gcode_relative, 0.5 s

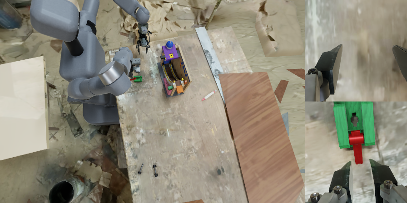R 253 -4 63, 0 0 -100, 0 -100 0, 22. L 357 208 67, -8 -39 -92, -99 -8 12, 56. Camera 379 -507 1088, 3 26 -96, 100 -8 1

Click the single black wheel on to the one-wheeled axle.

T1 G91 G1 X0.0 Y0.0 Z0.0 A-0.1 B0.1 C-0.1 S22.2
T2 G91 G1 X32.0 Y49.4 Z2.9 A19.9 B-0.6 C0.1 S55.5
